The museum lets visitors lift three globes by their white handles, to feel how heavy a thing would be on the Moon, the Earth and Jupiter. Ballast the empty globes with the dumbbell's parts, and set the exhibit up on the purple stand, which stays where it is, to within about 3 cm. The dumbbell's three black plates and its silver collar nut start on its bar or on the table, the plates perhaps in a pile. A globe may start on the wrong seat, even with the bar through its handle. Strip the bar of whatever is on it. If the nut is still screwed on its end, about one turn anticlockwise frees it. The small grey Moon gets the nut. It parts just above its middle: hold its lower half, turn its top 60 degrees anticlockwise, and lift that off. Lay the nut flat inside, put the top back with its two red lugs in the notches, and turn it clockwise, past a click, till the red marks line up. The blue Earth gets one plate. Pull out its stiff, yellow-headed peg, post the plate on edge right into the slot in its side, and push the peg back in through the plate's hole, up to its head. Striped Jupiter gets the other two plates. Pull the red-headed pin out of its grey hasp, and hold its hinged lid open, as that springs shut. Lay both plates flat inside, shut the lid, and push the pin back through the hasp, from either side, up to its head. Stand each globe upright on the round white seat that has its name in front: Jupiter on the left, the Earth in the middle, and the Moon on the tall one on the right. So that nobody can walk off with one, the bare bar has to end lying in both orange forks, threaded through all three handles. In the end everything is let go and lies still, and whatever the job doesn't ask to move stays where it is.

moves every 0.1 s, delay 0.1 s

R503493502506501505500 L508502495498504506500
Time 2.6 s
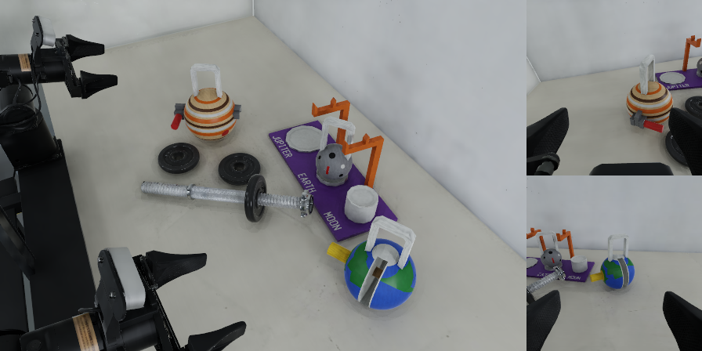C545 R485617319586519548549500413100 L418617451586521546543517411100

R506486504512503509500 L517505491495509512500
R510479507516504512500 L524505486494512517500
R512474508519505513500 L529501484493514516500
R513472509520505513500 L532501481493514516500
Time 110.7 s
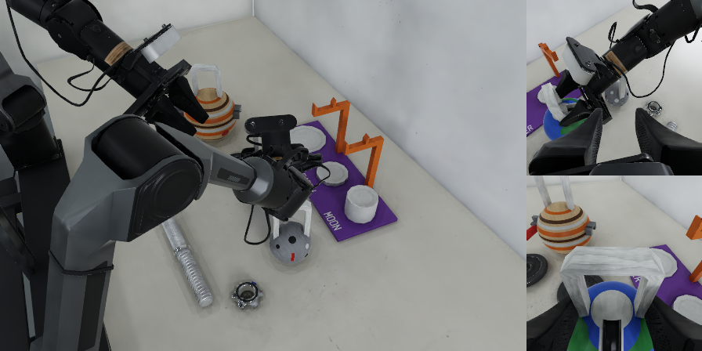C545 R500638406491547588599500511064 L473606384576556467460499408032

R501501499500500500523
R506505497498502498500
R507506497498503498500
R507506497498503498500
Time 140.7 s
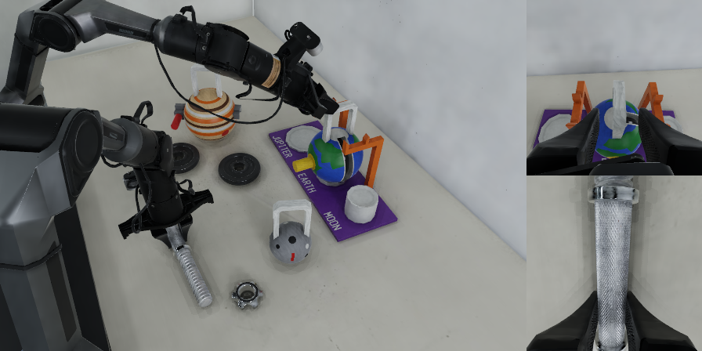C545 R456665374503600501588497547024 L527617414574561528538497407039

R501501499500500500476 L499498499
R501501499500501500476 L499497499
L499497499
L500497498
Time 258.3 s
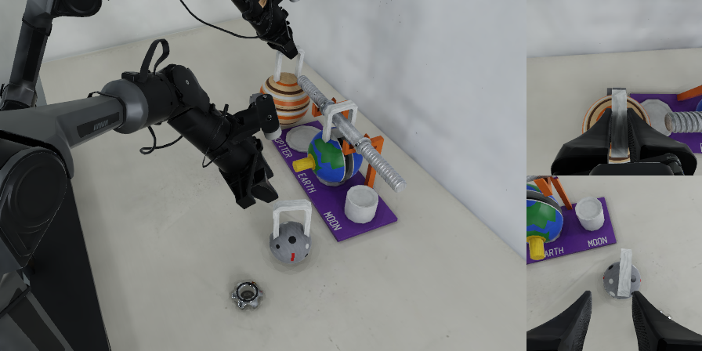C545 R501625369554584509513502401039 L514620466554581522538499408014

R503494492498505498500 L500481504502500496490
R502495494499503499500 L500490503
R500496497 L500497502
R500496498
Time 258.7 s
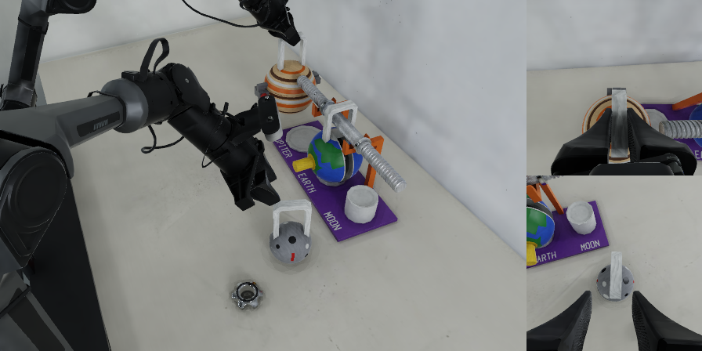C545 R501625367556583505509501400039 L514614468558578523539499408014

R500496498 L500502500
R500496498 L500502499
R499497498
R499497499
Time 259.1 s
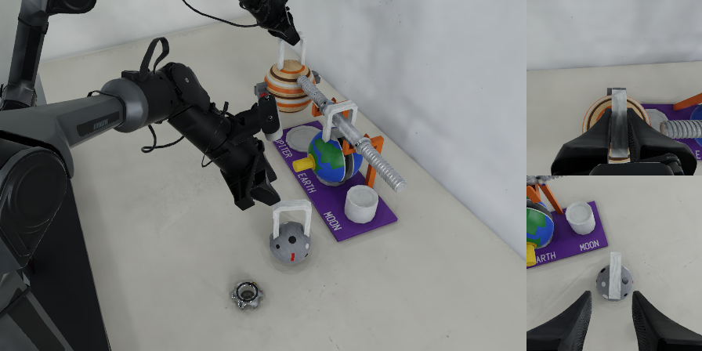C545 R501624367556583505508500400039 L514614468558578524539499408014

hold
hold
hold
hold
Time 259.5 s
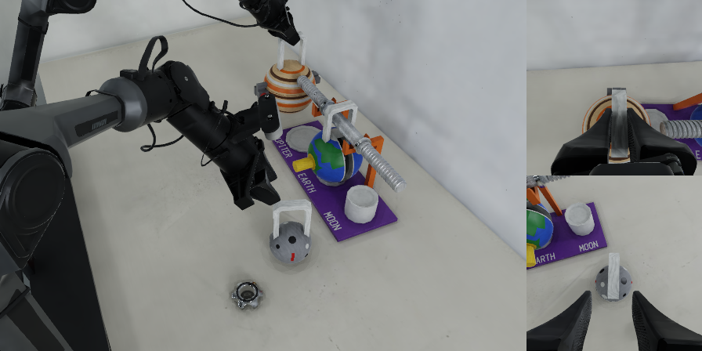C545 R501624367556583505508500400039 L514614468558578524539499408014

hold
L502505494501500499490
L503509489501500498490
L505512484501500497490
L507511480501500496490
L508509478501501494490
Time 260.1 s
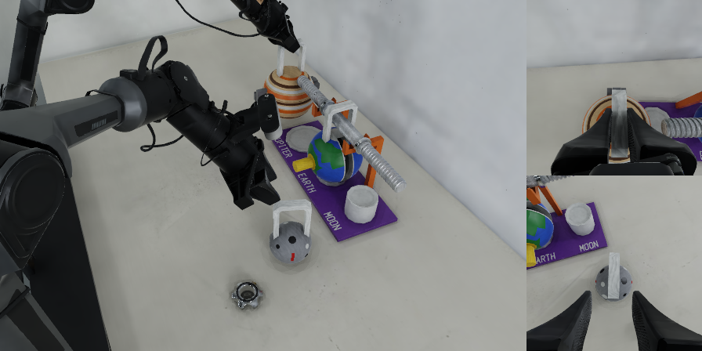C545 R501624367556583505508500400039 L514618466557578525539501408014

L508506478501501493490
L506499486501500494490
L505494493501500495490
L506495489
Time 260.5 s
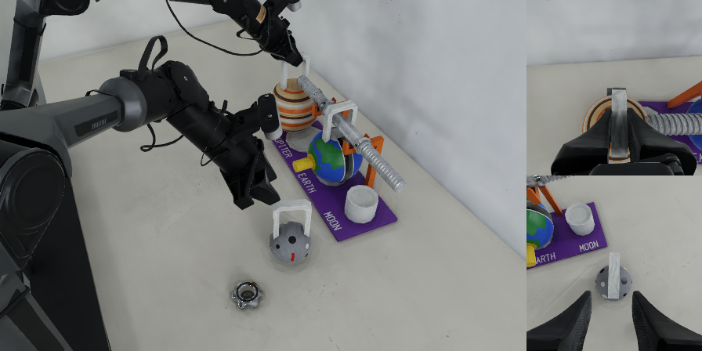C545 R501624367556583505508500400039 L516622460560576525539500408014

L508495483
L511495476
L513496472
L513497472
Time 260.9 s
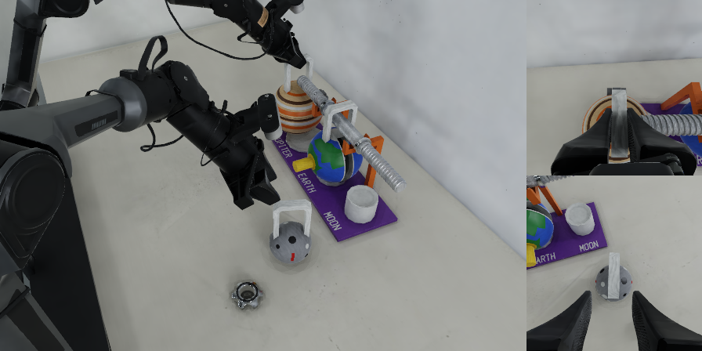C545 R501624367556583505508500400039 L518621455561575526539500408014

L511498475499500499490
L508499482
L504500492
hold
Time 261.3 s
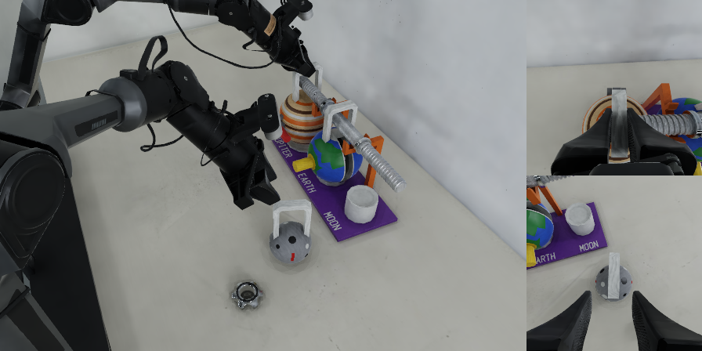C545 R501624367556583505508500400039 L521621447562574524538498408014

L500504502
L500507503502500501490
L500507503
L500509502501500501490
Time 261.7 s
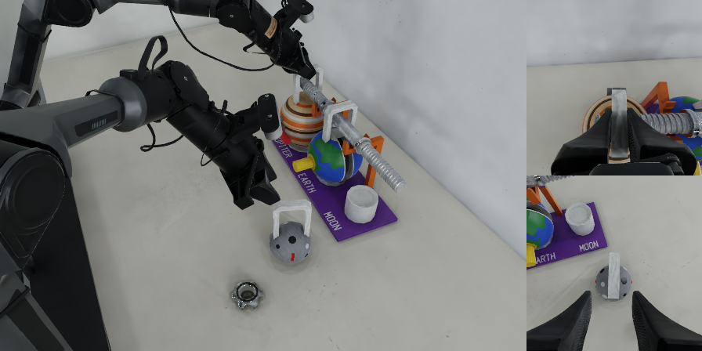C545 R501624367556583505508500400039 L521621446562575524538499408014

L499511502501500502490
L500511502
L499512502500499502490
L499513502
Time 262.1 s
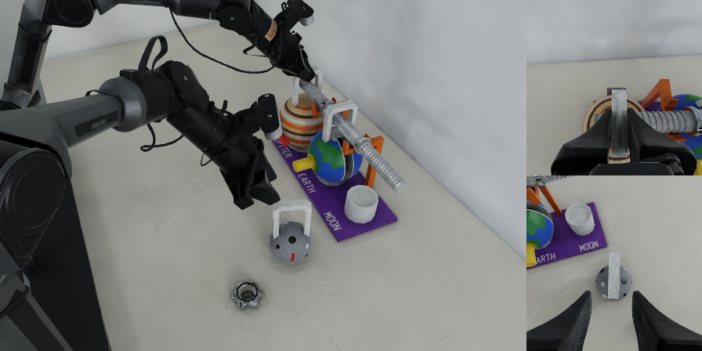C545 R501624367556583505508500400039 L521623446561575524538499408014

L499512502
L499512502
L499512502
L499512502
L499512502
L499511501
L499511501
L499510501
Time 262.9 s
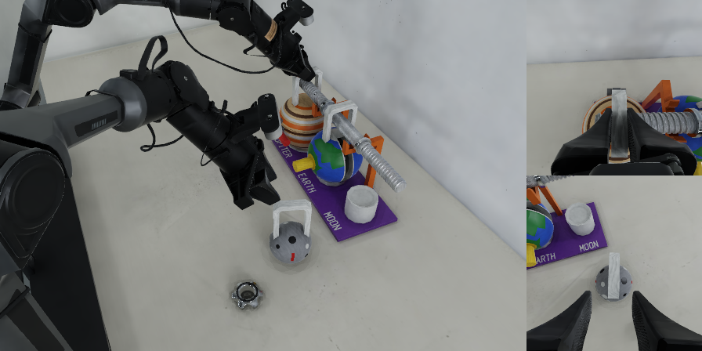C545 R501624367556583505508500400039 L521623446562575525539499408014

L499510500
L498509500
L498509500
L498508500
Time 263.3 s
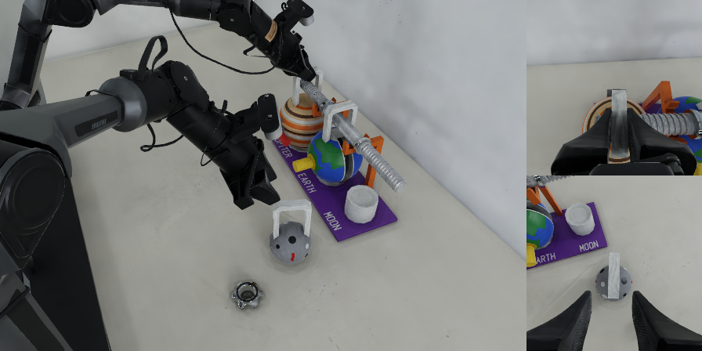C545 R501624367556583505508500400039 L522623447562574525539499408014

L498508500
L498507500
L498507500
L498507501
L498506500
L498506500
L498506501
L498505501
L498505501
L498505500
L498504500
L498504501
L499504500
L499504500
L499504500
L498503500
L498503500
L499503500
L499503501
L499503501
L499502500
L499502500
L499502501
L499502500
L499502500
L499502501
L499502500
L499502500
L499502500500500500527
L499501500500500500527
L499501501500500500519
hold
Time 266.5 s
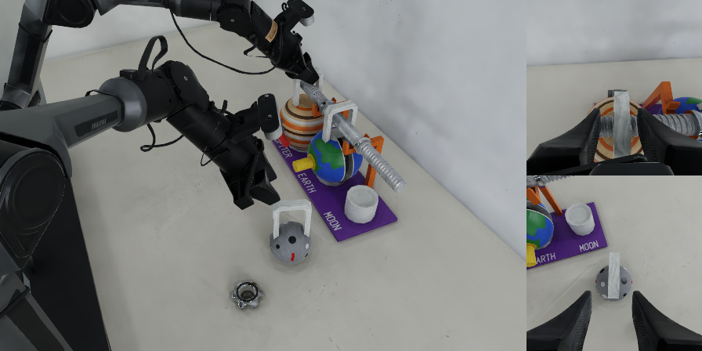C545 R501624367556583505508500400039 L522623447562574525539499408037

hold
L499501498
L499502499
L488487494
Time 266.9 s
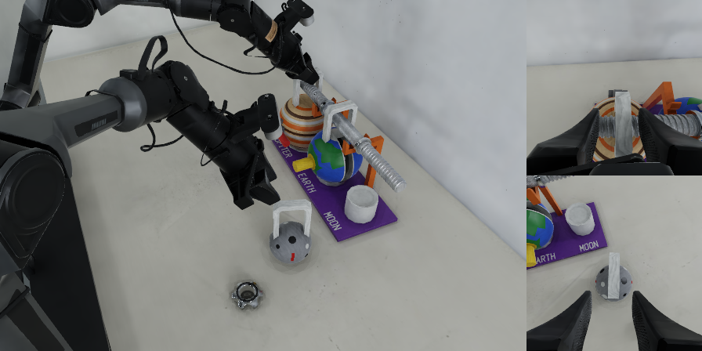C545 R501624367556583505508500400039 L522623447562574525539499408039

L477471489
L473472478501506497500
L473483467501513494500
L483495473501512495500
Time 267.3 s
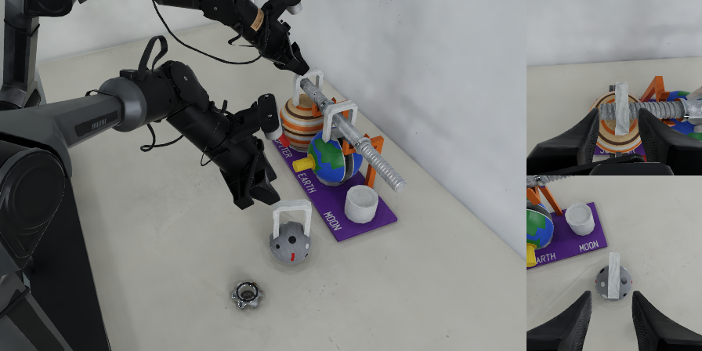C545 R501624367556583505508500400039 L515616444565573524536498407039

L491507470500513494500
L495513465500515493500
L496513466499514493500
L497515463499515492500
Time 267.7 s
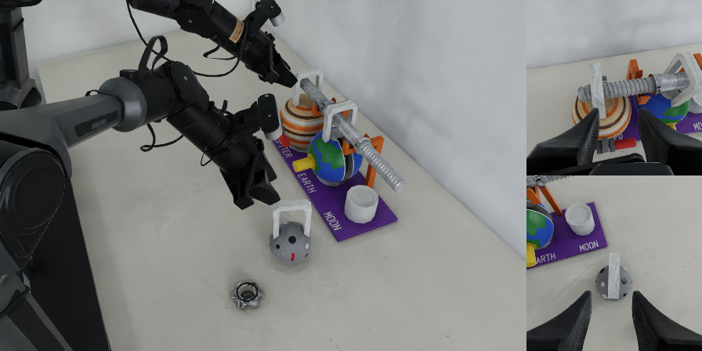C545 R501624367556583505508500400039 L511618435572568514522497403039

L497516462499515491500
L498515464499514492500
L498517463499514492500
L498518462499515492500
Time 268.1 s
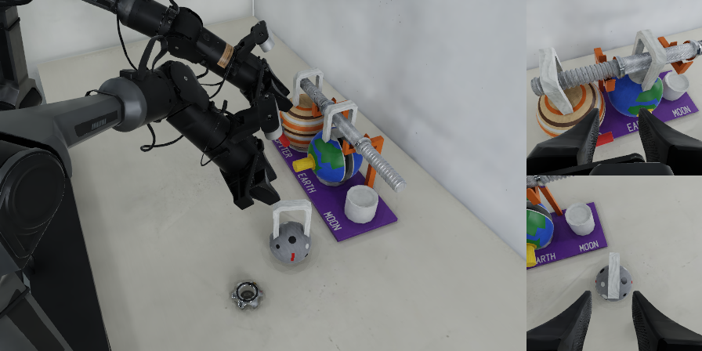C545 R501624367556583505508500400039 L509625423579561500505494400039

L497518464499514492500
L497522463499515492500
L496526462499515492500
L496526465499513493500
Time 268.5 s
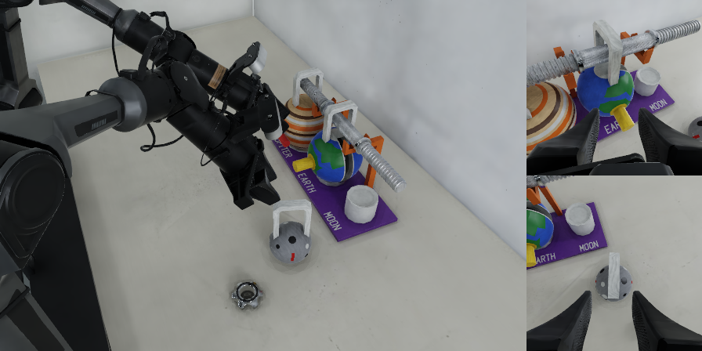C545 R501624367556583505508500400039 L508630412584553486487494401039

L495526465498514493540
L494526464498514492540
L494524467498513493540
L493525465499514493523
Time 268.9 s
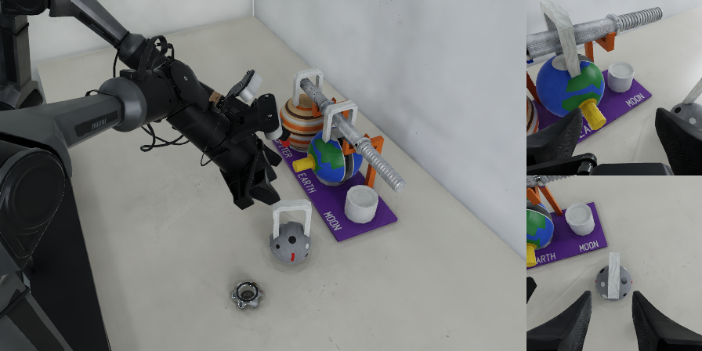C545 R501624367556583505508500400039 L506636402585546474474493404079

L492527463499515492510
L492525466499514493500
L490526465499515492500
L490525467499514492500
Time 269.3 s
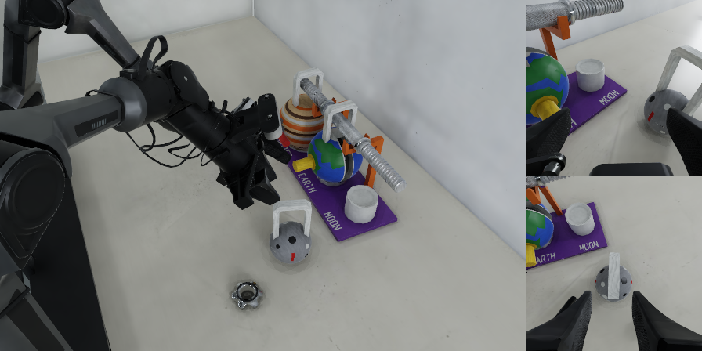C545 R501624367556583505508500400039 L504644392583538460459494409095

L490524469499513493500
L492517478500509496500
L493515482500508496500
L494514484500507496500
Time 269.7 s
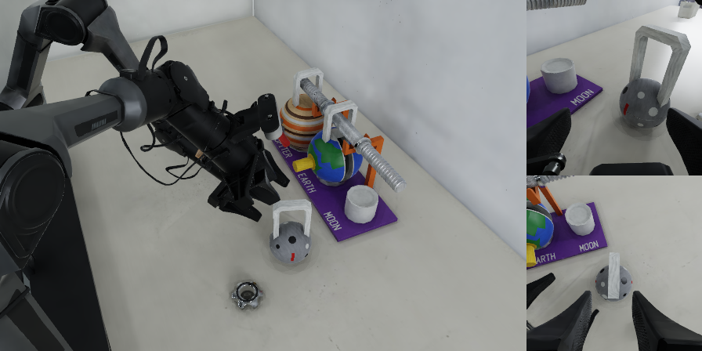C545 R501624367556583505508500400039 L502649383580531448447496415095

L494514484500507496500
L495512485500506497500
L496510486500505497500
L498508488500504497500
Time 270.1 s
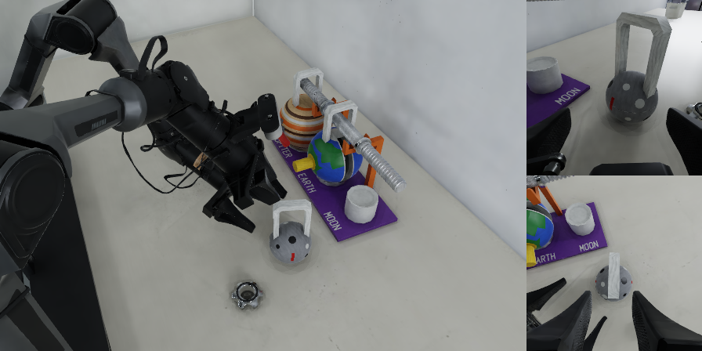C545 R501624367556583505508500400039 L499653379577528443441498419095

L498507488500504497500
L498507489500504497500
L498507489500504497500
L499506491500503498500
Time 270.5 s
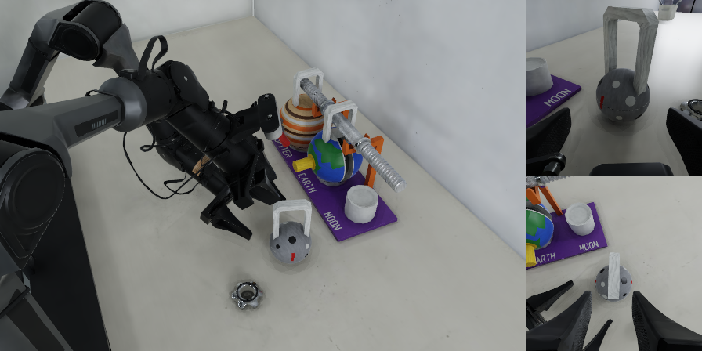C545 R501624367556583505508500400039 L499654377576526441439499421095

L500505494
L500503496
L500503496
L500503497
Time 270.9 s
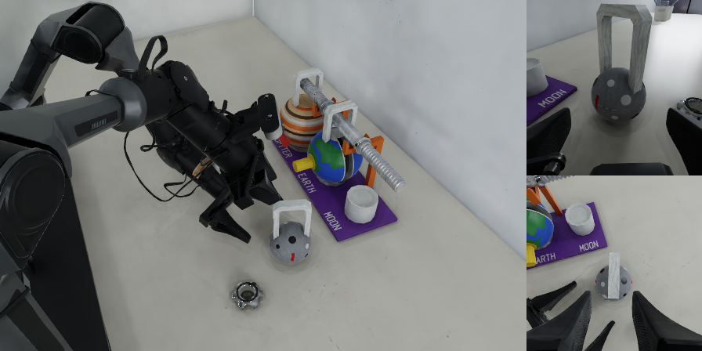C545 R501624367556583505508500400039 L499655376575525439437499422095

L500503497
L501503497
L501502498
hold
hold
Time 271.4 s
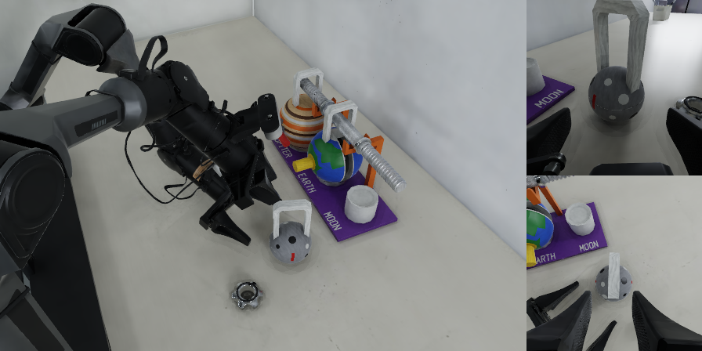C545 R501624367556583505508500400039 L499656375575525439437500422095

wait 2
R509509500500501500500 L509503493
R515516499 L517506488500501500500
R519521499499502500500 L520508485
R516520499 L515509491500501502500
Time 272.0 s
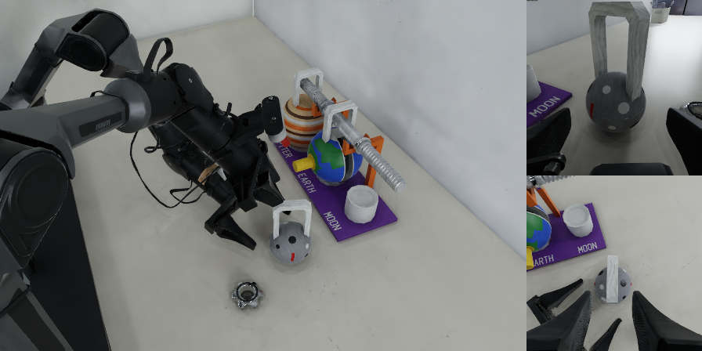C545 R503625367556583504506501400039 L502656372575523438436501423095

R513519500 L511509492
R511517500 L509508493
R510516500 L508508493
R509515499 L507507494
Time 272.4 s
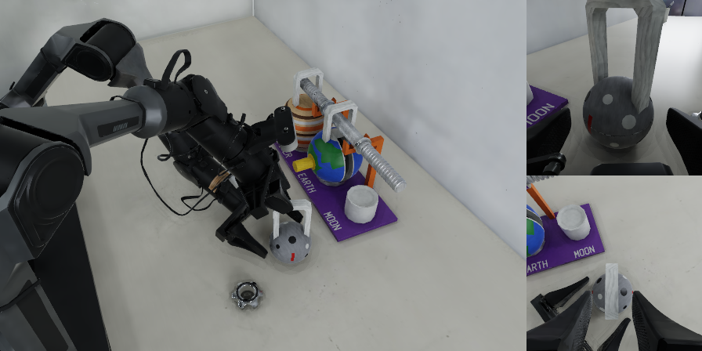C545 R507630367556583503505500400039 L506658369574522437435501424095

R508513499 L506506496
R507513498 L506506497
R507513498 L506506496
R507514498 L506506496
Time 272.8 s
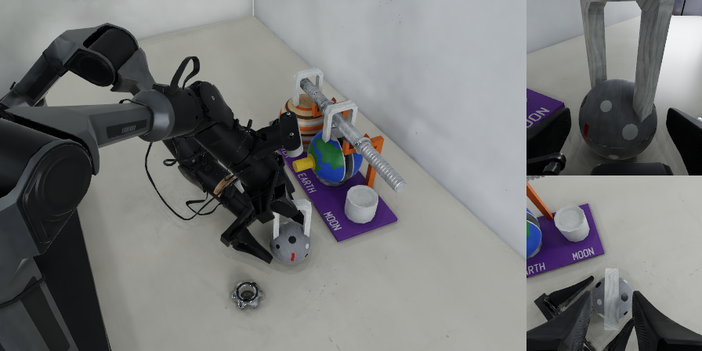C545 R509632367556583503505500400039 L509658367574522437435501424095

R506512499 L505506497
R504510499 L503505499
R503508498 L501504501
R503507498 L500504501
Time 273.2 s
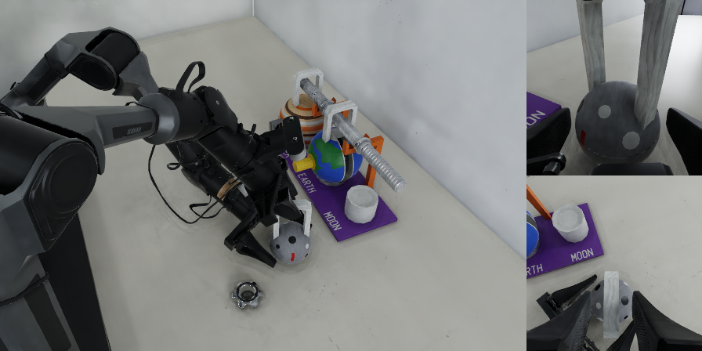C545 R510634367556583503505500400039 L510659366574522436435501424095

R502507498 L500504502
R502507498499500500460 L500503501500499502460
R502506498499500500460 L500502501500499501460
R501503499500500500476 L500501501500499501460
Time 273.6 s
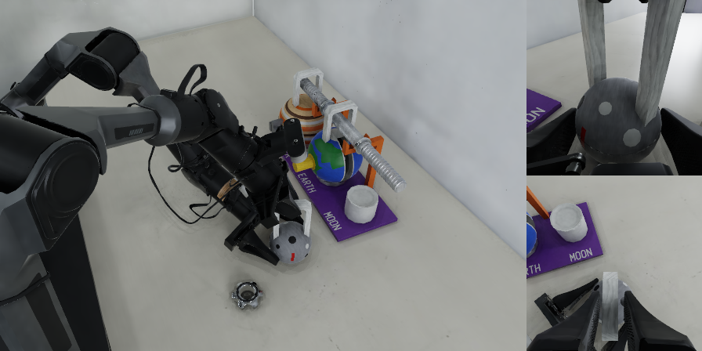C545 R510635367556583503505500400014 L510660366574524437435500424075

R501502499500500500487 L500501501500499501460
R501502499500500500487 L500501501500500500460
R500502499500500500487 L500501501500500500460
hold
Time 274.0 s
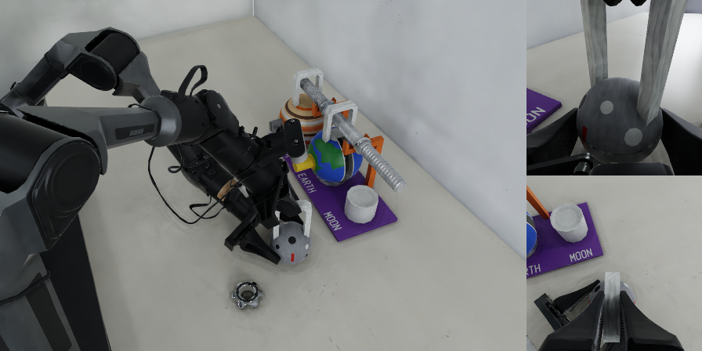C545 R510635367556583503506500400014 L510660366574524437435500424075

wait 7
R500501500499492500490
R500501501499484500490
R500501501499478500490
R500501502499476500490
R499501501499476500490
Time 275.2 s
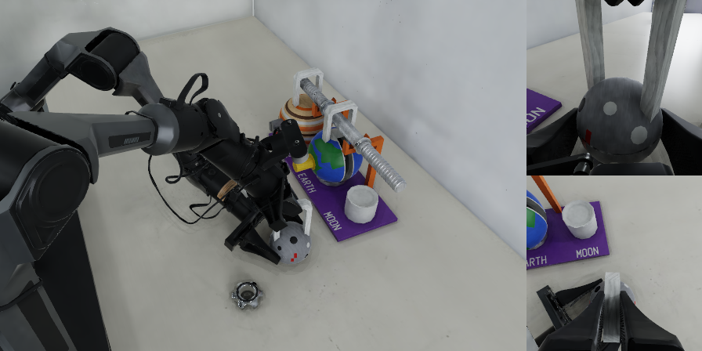C545 R511635367555582514525501403014 L510660366574524437435500424075

R499500501499476500490
R499500501499476499490
R498501501499476499490
R498500501499475499490
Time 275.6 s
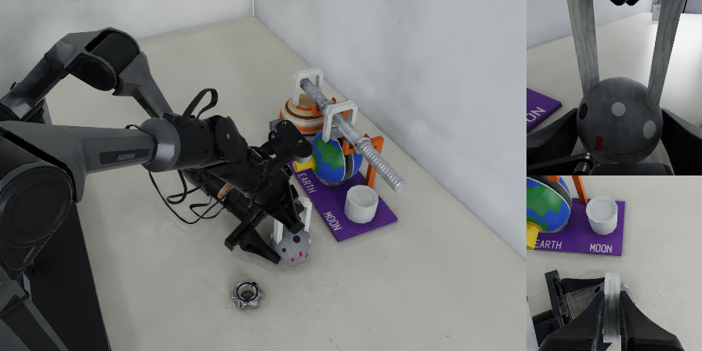C545 R511635367550582527547501411014 L510660366574524437435500424075

R499500501499475499490
R499500500498476499490
R498501500498476499490
R498501500498475499490
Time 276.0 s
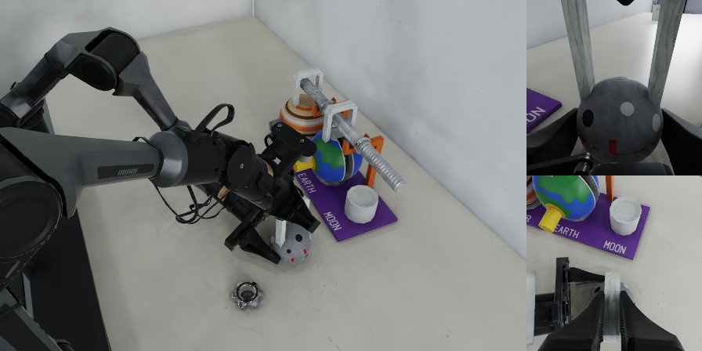C545 R510635368540582540570501429014 L510660366574524437435499424075

R498501500498474499490
R498501501498474499490
R497501501498473499490
R497501501498481499490
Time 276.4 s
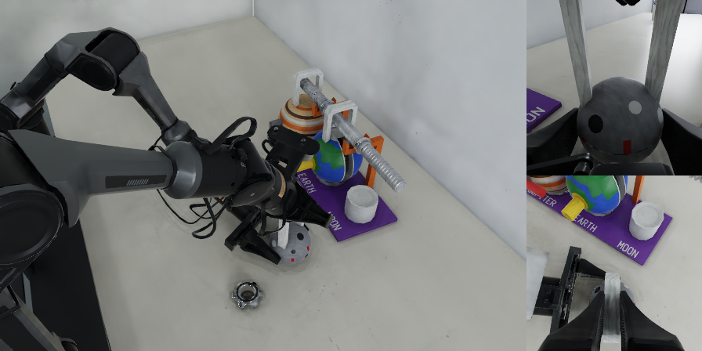C545 R510635368530582548584501446014 L510660366574524437435499424075

R497501502499489499490
R498501501499496500490
R498501501
R498496501
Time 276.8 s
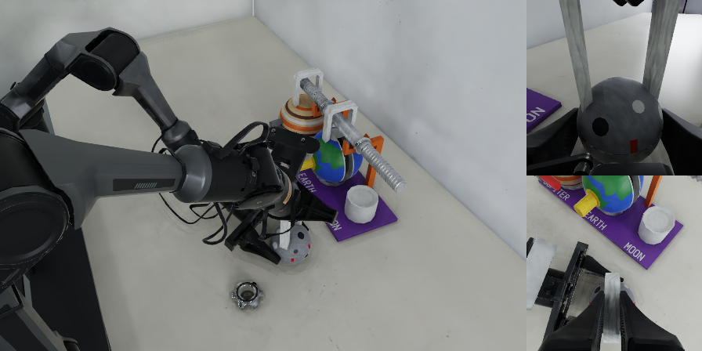C545 R510635368526582551589500454014 L510660366574524437435499424075

R499492501499499500490
R499484500
R499477501
R499468502
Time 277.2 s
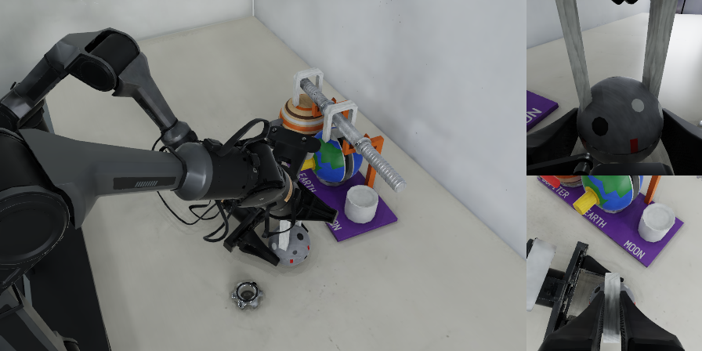C545 R510634367524584549589501454014 L509660365573523436434500425075

R499460502 L502500503
R499466502502499498490 L502500503
R499476504503500499490 L501500502
R498483505503500499490
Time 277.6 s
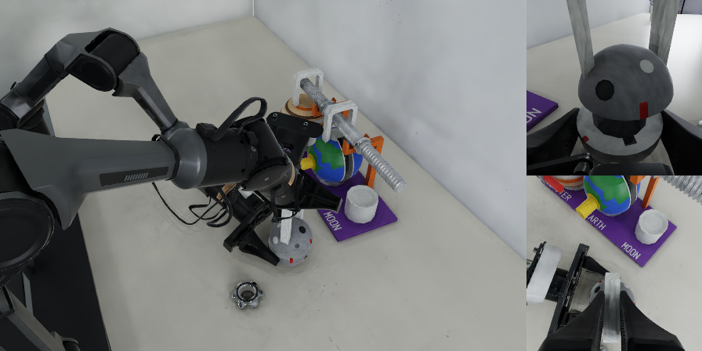C545 R510628367525584548589499455014 L510660365573523436435500424075

R499485506503500499490
R499485506503499499490
R499485506503499498490
R499488505503499498490
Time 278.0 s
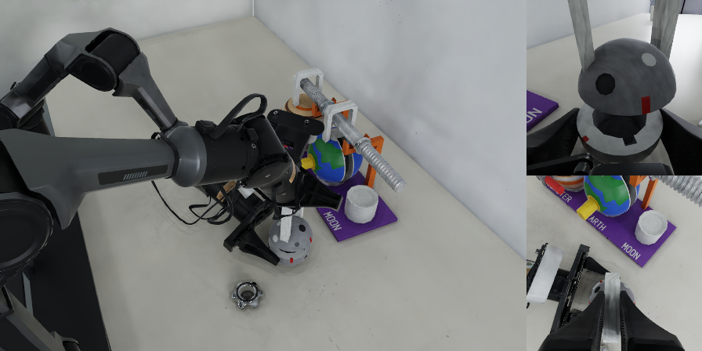C545 R510626367525584548589500455014 L510660365574523436435500424075

R498492504
R498496503
R499498503
R499499502
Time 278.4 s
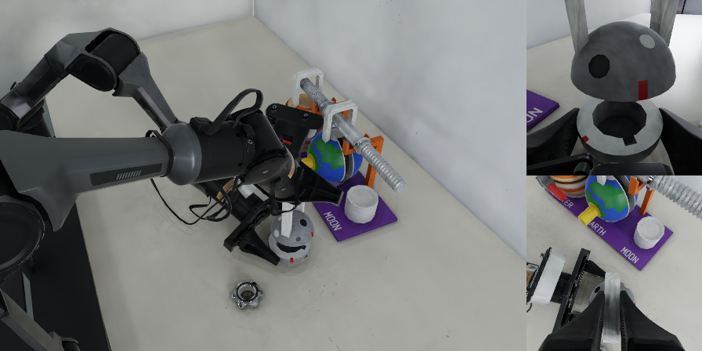C545 R510624367526583549589499455014 L510660365574523437435499424075

hold
hold
hold
hold
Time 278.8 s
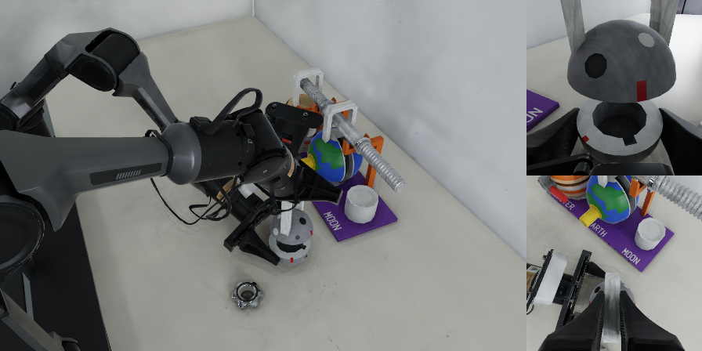C545 R510624368525583550589500455014 L510660365574523437435499424075

hold
R504497485500504500490 L500500500500500501521
R508495471500508500490 L500500500500500501521
R510495464499510501490 L500500500500500500517
R510496460499512502490 L501495498
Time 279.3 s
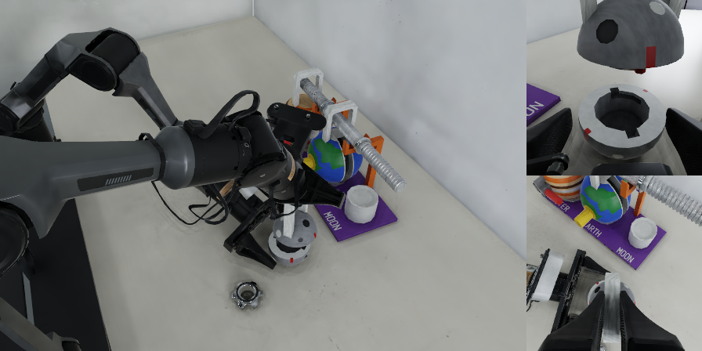C545 R512622363529582550587499451014 L510662366574526438435499424094

R509496457499513502490 L501493497
R508497459499512501490 L501493497
R508496461500511498490 L490490507
R508494464501511495490 L479488517
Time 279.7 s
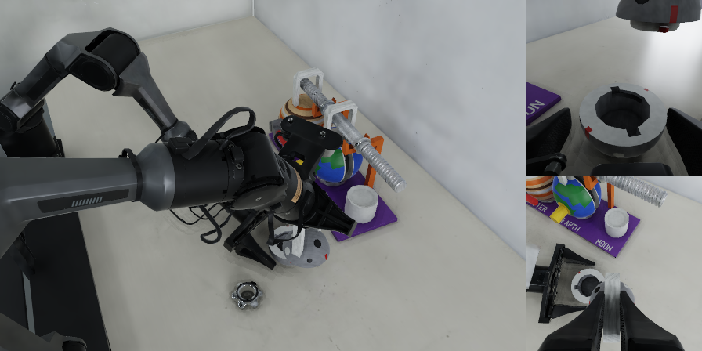C545 R515618350536581546579499439014 L509661367574526437435499424095

R508493468501510494490 L475487523
R507495480501507495490 L477484517505498500500
R506499489500504497490 L478482508509496501500
R504502495 L482481496514495505500
